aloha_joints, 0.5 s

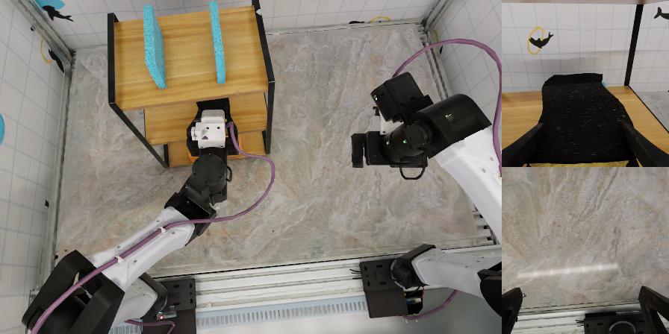R joints 21 81 81 -82 3 25, 244 -225 212, 15 -1 -99, -10 -100 -1, 95. L joints -43 83 36 43 -38 -3, 370 113 240, 100 -7 -6, -7 -100 0, 56. Camera 28 58 873, 32 -2 -95, -9 -100 -1
[-0.752, 1.452, 0.625, 0.743, -0.660, -0.049, 0.58, 0.365, 1.418, 1.420, -1.435, 0.050, 0.441, 0.99]

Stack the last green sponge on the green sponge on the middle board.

[-0.734, 1.520, 0.568, 0.871, -0.616, -0.037, 0.51, 0.364, 1.418, 1.419, -1.435, 0.050, 0.441, 1.00]
